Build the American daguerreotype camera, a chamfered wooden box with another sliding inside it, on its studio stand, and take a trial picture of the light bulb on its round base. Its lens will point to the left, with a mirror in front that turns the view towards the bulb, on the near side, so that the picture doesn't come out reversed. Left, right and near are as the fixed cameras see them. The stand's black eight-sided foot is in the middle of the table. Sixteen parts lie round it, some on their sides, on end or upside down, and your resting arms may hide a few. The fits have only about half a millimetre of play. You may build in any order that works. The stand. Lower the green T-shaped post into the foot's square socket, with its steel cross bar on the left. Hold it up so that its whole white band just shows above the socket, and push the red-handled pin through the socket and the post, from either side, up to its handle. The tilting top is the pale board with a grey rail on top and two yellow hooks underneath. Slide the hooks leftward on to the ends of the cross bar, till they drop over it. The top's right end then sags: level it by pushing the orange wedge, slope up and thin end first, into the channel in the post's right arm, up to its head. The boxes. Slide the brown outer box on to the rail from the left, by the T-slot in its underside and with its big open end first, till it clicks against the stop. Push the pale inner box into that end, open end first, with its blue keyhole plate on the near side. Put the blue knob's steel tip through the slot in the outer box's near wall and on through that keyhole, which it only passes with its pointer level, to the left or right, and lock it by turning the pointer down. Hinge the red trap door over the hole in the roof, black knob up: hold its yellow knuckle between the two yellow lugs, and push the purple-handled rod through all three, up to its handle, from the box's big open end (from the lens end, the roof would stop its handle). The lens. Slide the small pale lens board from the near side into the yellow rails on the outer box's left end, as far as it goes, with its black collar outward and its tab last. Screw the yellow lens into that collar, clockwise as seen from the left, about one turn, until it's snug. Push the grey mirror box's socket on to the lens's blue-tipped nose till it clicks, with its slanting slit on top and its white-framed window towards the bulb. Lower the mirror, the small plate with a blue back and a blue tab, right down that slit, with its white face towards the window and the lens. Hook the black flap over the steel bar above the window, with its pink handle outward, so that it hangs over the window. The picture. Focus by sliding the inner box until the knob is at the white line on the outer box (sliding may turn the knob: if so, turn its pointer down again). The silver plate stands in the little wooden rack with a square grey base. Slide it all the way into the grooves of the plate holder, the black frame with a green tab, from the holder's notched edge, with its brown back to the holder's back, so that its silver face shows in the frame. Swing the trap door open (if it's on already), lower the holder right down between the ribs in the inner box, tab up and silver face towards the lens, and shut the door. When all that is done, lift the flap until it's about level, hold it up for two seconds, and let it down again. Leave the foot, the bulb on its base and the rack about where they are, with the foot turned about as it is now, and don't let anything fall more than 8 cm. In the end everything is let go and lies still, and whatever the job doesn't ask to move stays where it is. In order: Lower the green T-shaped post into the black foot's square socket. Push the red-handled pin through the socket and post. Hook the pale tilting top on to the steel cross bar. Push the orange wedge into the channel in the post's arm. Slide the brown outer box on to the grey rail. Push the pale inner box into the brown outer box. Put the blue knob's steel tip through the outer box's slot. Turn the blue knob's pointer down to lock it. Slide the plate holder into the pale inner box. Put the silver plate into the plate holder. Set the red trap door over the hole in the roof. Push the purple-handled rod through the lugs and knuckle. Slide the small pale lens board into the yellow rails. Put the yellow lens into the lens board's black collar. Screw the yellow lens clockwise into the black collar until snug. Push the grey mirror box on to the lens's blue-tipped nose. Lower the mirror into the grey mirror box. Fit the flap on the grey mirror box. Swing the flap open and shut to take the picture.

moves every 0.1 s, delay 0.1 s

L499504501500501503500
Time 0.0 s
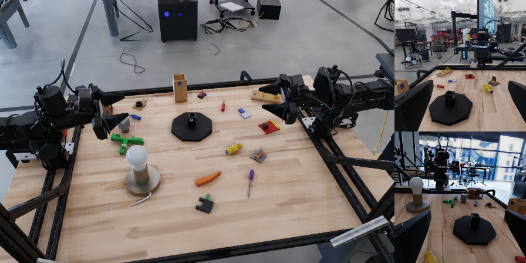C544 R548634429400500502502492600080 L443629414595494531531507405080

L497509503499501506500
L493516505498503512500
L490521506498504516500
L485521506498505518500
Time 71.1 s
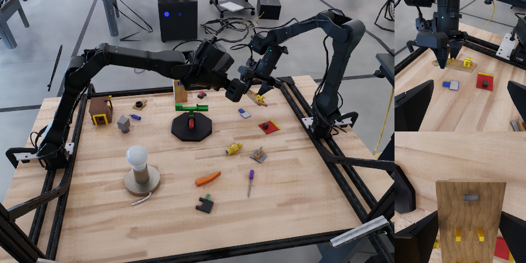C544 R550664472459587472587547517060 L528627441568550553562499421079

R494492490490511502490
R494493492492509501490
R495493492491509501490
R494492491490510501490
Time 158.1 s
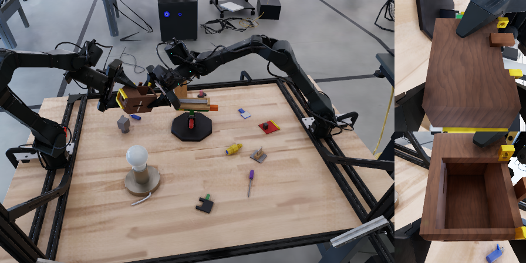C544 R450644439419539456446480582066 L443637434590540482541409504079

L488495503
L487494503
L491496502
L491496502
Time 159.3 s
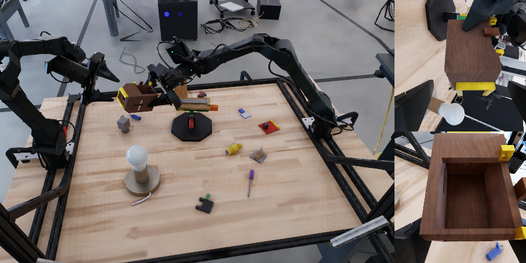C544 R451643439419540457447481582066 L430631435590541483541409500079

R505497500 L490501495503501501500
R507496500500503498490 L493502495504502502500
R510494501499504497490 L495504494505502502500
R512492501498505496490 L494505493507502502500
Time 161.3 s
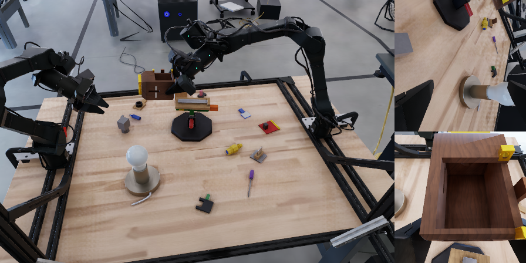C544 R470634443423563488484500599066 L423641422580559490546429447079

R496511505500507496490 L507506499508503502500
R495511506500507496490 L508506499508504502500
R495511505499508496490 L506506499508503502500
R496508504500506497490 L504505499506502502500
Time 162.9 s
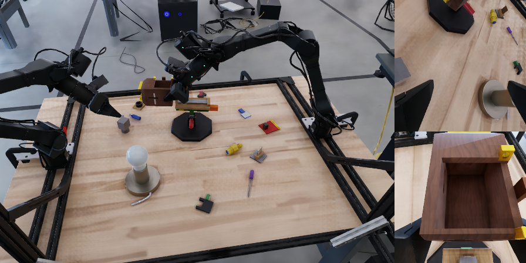C544 R469643446428570501501500600066 L432646422575566498543449426079

R502503501 L504503502502501501500
R502502500 L504502502502501501500
R502502500 L504502501502501501500
R502502500 L504502501502500501500
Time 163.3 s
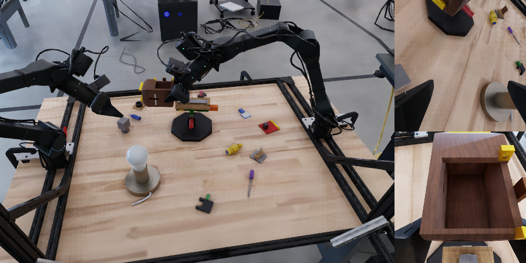C544 R470644446428570501501501600066 L434646422575566499541452422079

R502502500 L504502502502500500500
L502501501
hold
hold
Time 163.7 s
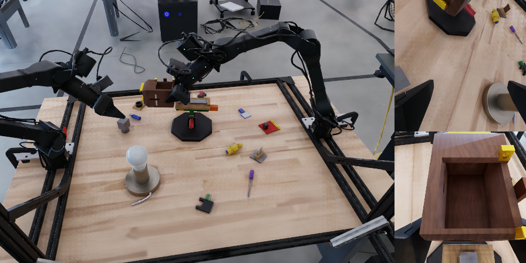C544 R470645446428570501501501600066 L435648423574567499542453423079

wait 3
R500500500
R501499500
R501498500
R503499500
R504501499
R504501500
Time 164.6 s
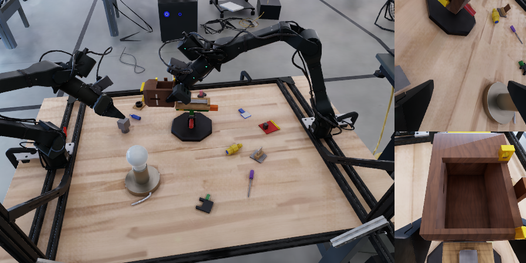C544 R471644446428570501501501600066 L435648422574567499542453423079

R504500500
R504500500
R504500500
R504501500
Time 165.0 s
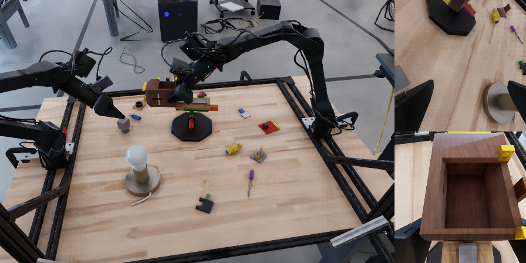C544 R473644446428570501501501600066 L435648422574567499542453423079

R504501499
R504500500
R503500500
R503500500
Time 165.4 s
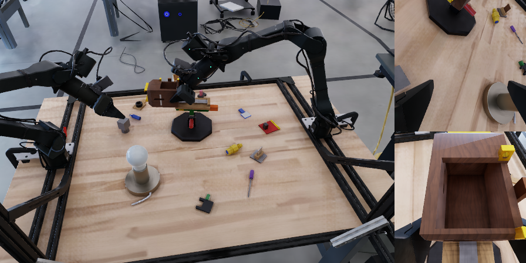C544 R474645446428570501502501600066 L435648422574567499542453423079

hold
hold
hold
hold
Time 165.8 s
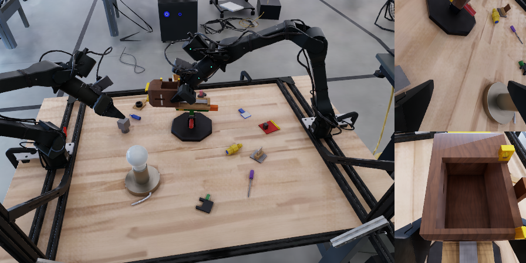C544 R475645446428570501502501600066 L435648422574567499542453423079

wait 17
R503501501
R506502500
R510501500
R513500500
R511500499
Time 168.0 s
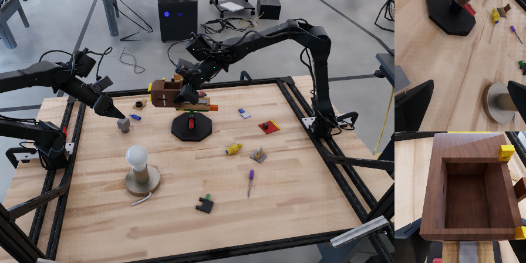C544 R479645446428570501502501600066 L435648422574567499542453423079

R511500499
R512500499
R512501499
R512500500
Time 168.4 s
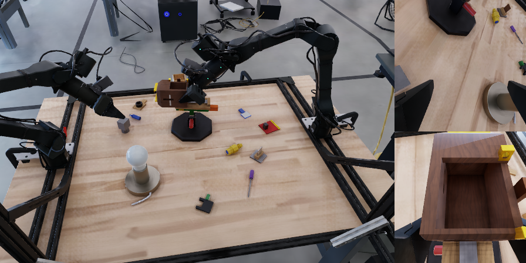C544 R483645446428570501502501600066 L435648422574567499542453423079

R513500499
R512501500
R511500500
R510500499
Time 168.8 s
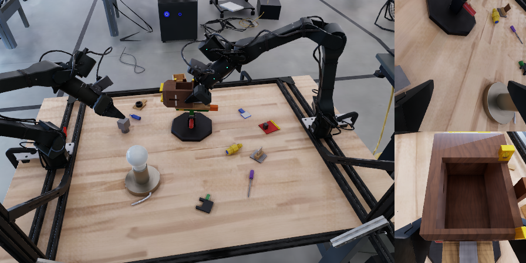C544 R488645446428570501502501600066 L435648423574567499542453423079

R510500499
R507499500
R507500499
R507501500
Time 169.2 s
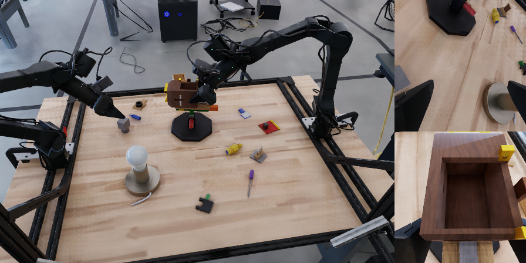C544 R492645446428570501502501600066 L435648423574567499542453423079

R508500499
R507499499
R506500499
R503500500
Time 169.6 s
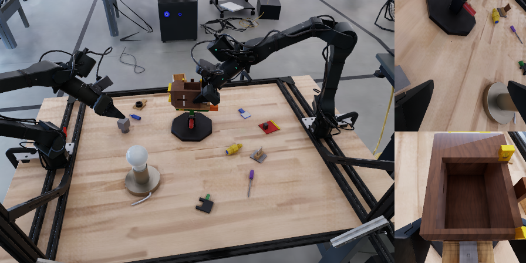C544 R495645446428570501502501600066 L435648423574567499542453423079

R503499500
R504500500
R505500500
R505501499
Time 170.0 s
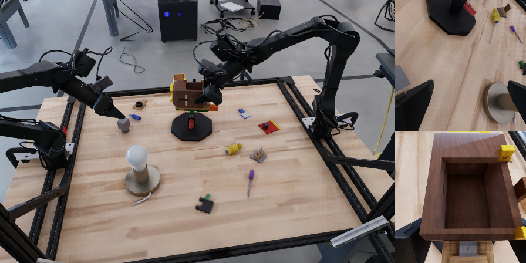C544 R496645446428569501502501600066 L435648423574567499542453423079

R504499499
R504500499
R505500500
R503499500
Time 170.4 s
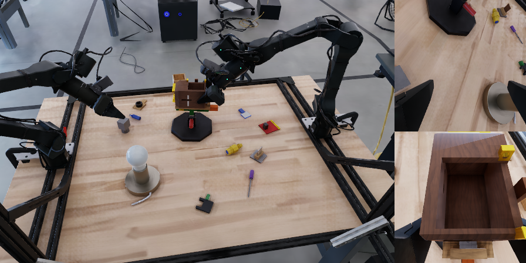C544 R498645445428569501502501600066 L435648423574567499542453423079

R503500500
R504500500
R505500500
R503500500
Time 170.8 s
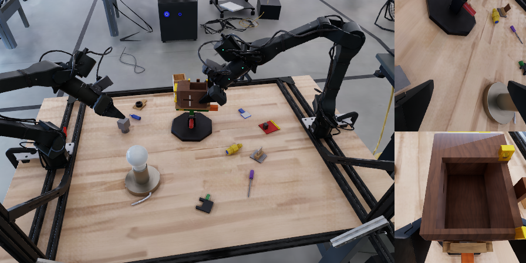C544 R500645445428569501502501600066 L435648423574567499542453423079

hold
hold
hold
hold
R501500499500499500515
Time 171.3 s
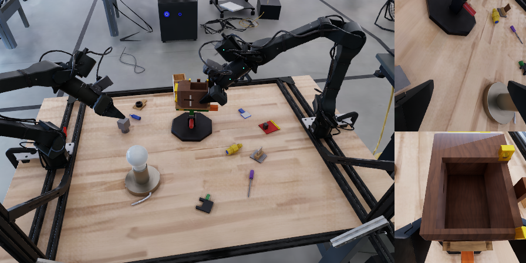C544 R500645446428569501502501600066 L435648423574567499542453423079

R500500500501500500515
R500500500500500500513
hold
hold
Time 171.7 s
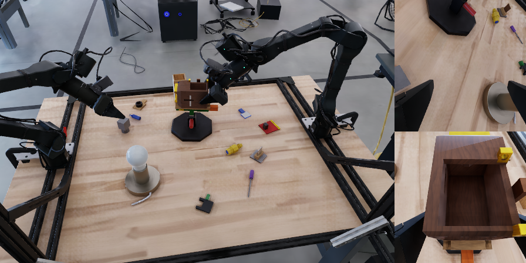C544 R500644445427569501501500600079 L435648423574567499542453423079

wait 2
R502500500
R503497500
R507494499
R510493500
R511491499
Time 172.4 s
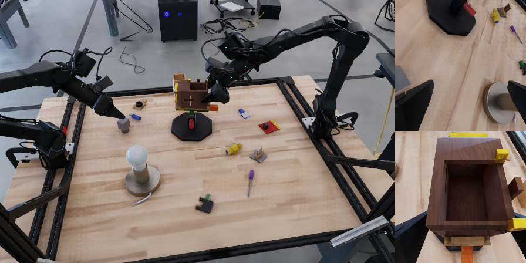C544 R502642445427569500501501600079 L435648423574567499542453423079

R509492499
R510493499
R511492500
R512491500
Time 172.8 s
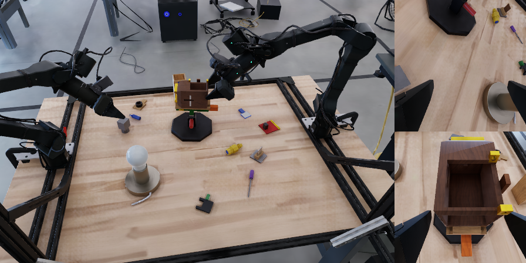C544 R506638445427569500501501600079 L435648423574567499542453423079

R511491499
R510493500
R509492500
R510492500
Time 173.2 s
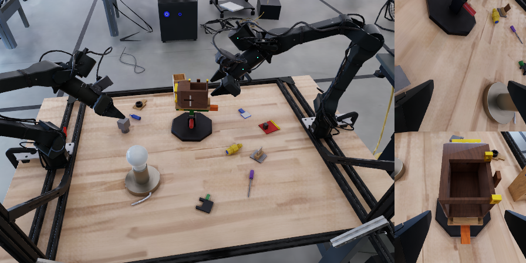C544 R510635445427569500501501600079 L435648423574567499542453423079

R506495499
R502498500
hold
hold
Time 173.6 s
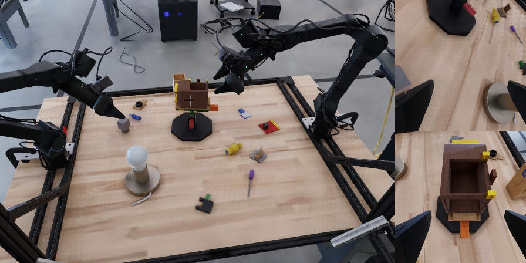C544 R512634445427569500501501600079 L435648423574567499542453423079

L504493505500497501500
L508486510501495502500
L515475520503489504500
L519470528504484505500
L521473530504483505500
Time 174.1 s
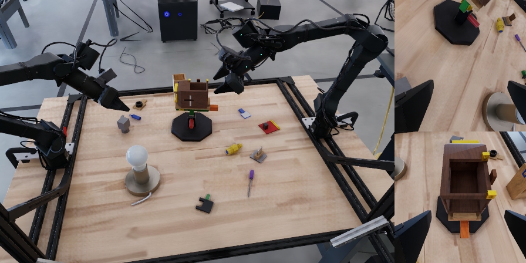C544 R512634445427569500501501600079 L440640429570571512555458428079

L520479529503484505500
L515485522502488504500
L515487523503487504494
L518488526503485504494
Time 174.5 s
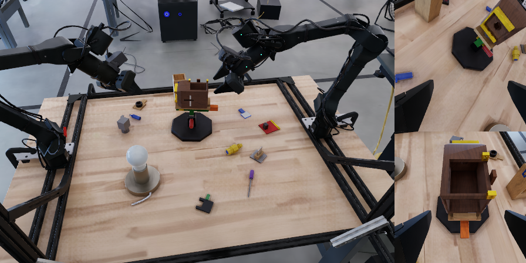C544 R512633445427569500501501600079 L447633439561574526570465437078

L514490522503488504495
L515492522503488504500
L518493526504486505500
L514495521503488504500
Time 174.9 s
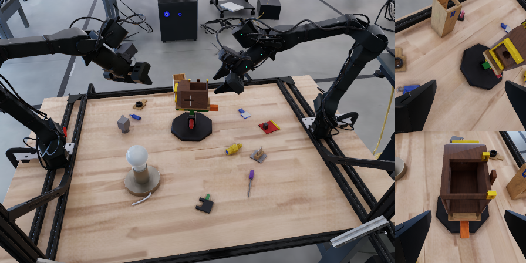C544 R512633445427569500501501600079 L454630449550576541582473450073

L513497522502487503500
L518498526503486504500
L514498521503488504500
L514500520503489504500
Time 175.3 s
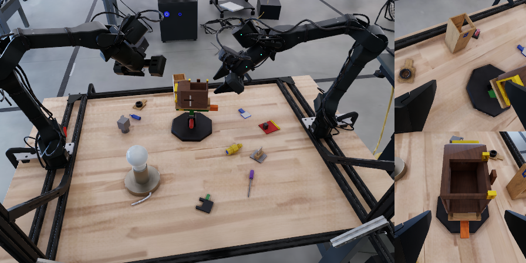C544 R512633445427569500501501600079 L459629458537577552591480464073

L518502525503486505500
L514502521502488503500
L514504521503488503500
L518507525503486505500
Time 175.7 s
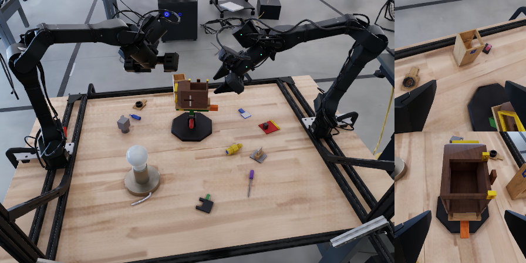C544 R512633445427569500501501600079 L465630466525577559596486477073

L514506520503488504500
L513509519502488503500
L516512524503487504500
L514510522503488503500
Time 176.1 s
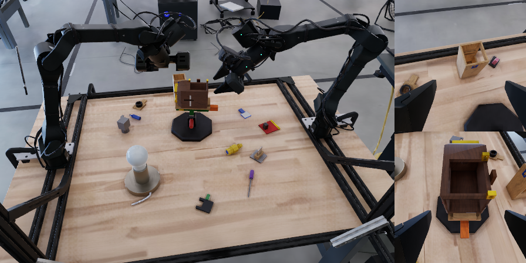C544 R512633445427569500501501600079 L471634473511575565599492493073

L511511517502491503500
L511512514502492503500
L509512514502492503500
L507510511501494502500
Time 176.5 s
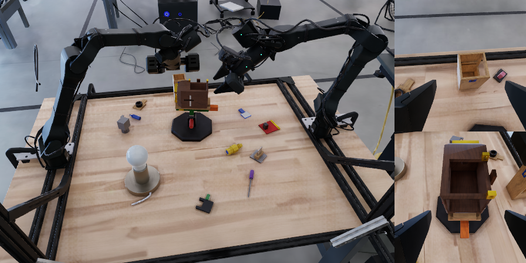C544 R512633445427569500501501600079 L476639481497573569600497507073

L506507509501495501500
L504505506501496501500
L503504505501497500500
L503504505501498500500
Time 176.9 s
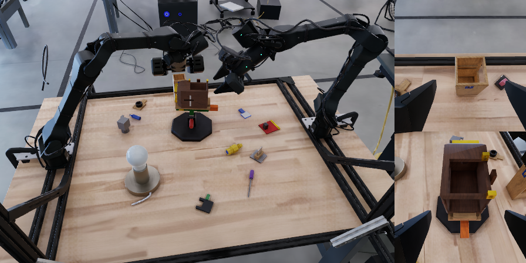C544 R512634445427569500501501600079 L478642483492572569599499513073

L503503504501498500500
L502503503
L502504503500498501500
L502504503
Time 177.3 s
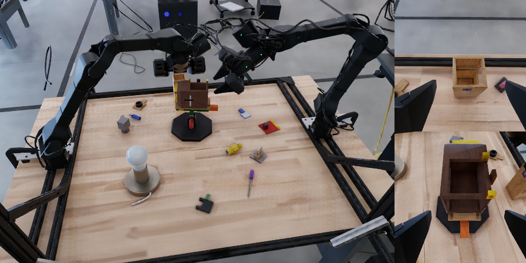C544 R512634445427569500501501600079 L479643485490571570599500514073

L502503503500498500500
L501501502
hold
hold
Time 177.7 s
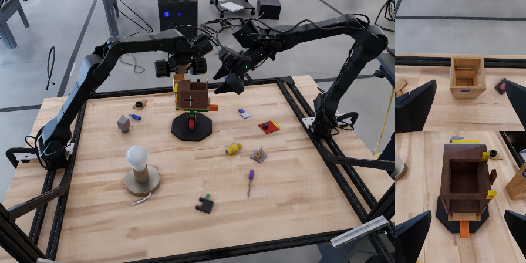C544 R512634445427569500501501600079 L479644485489571569599500516073

hold
L500504503
L499507506
L498512512
L497516517
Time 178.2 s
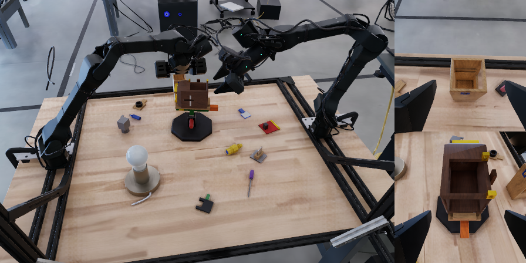C544 R512634445427569500501501600079 L479646487489571570599499517073

L498517518
L499516515
L498511511
L499509509
